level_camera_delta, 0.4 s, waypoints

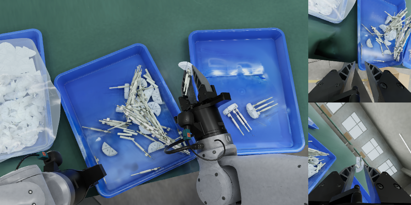R 78 749 357, -25 -9 97, 64 -76 9, 19. L -137 812 130, 19 94 28, 87 -29 40, 25. Camera 887, 0 93 36, 100 0 0

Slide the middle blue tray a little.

R500500500500500500481 L504545512500500500501
